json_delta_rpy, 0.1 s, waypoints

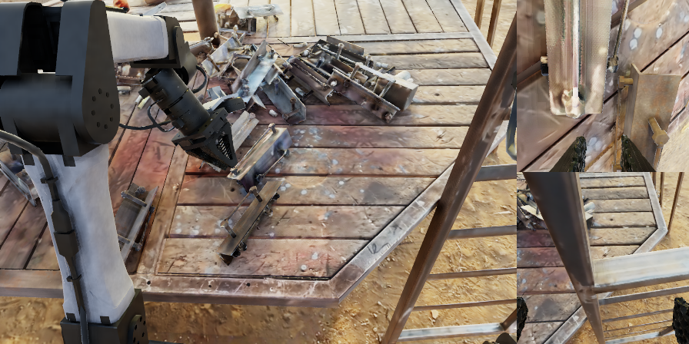R 272 -270 305, 83 2 -56, 1 -100 -2, 94. L 335 147 76, -19 -52 -83, -32 -77 56, 25. Camera -94 5 561, 64 13 -76, 12 -99 -7

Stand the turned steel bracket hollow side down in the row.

{"right": {"position": {"x": 0.0, "y": 0.1, "z": 0.4}, "rotation": {"roll": 0.0, "pitch": -0.1, "yaw": 0.0}}, "left": {"position": {"x": -25.1, "y": 6.1, "z": 25.8}, "rotation": {"roll": -6.0, "pitch": -2.4, "yaw": 0.8}}}
